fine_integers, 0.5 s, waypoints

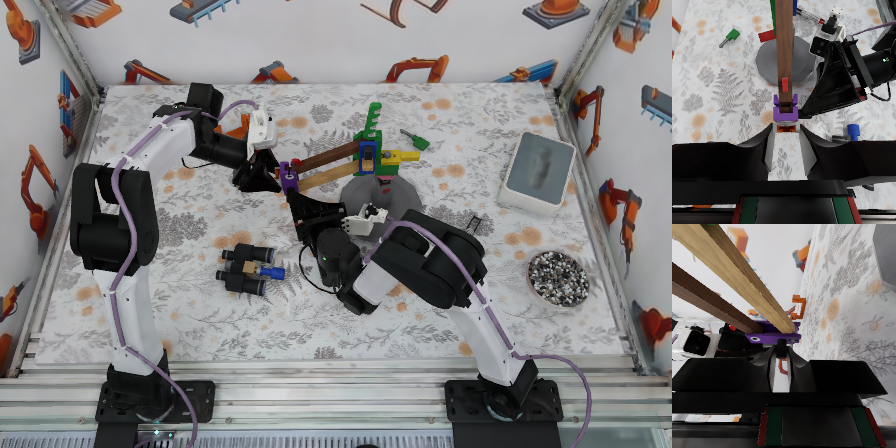R 374 69 94, 97 25 -2, 0 -5 -100, 16. L 409 105 115, 1 -88 -47, -100 0 -1, 36. Camera -177 -3 948, 50 -1 -87, 0 -100 1
37401,6876,9415,-13631,10040,-10570,1626,40865,10549,11521,15645,-15659,9423,3631

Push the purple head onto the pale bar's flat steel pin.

37483,6932,9511,-13598,10111,-10639,2970,40847,10553,11599,15653,-15581,9441,0
